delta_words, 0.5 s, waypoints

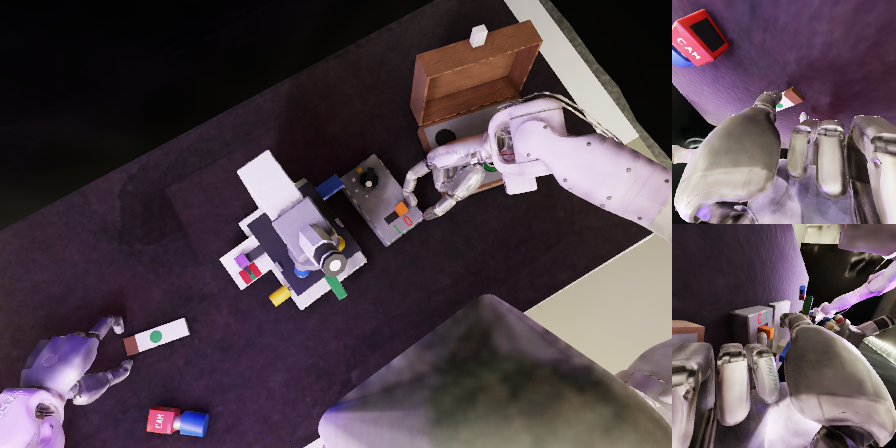R 147 880 211, -42 50 -76, 37 -67 -65, 35, tips -58 -72 198, -52 -113 197, -28 -76 100, -9 -79 93, 10 -87 83. L -366 919 -24, 24 97 9, -32 0 95, 47, tips -55 68 199, -52 124 199, -23 75 103, -3 77 97, 16 85 87. Camera 952, 0 98 20, 100 0 0

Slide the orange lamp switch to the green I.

R left 10 near 8 tipaway 0 open 2t500499500i500501500 L right 0 open 2t500500500i500500500
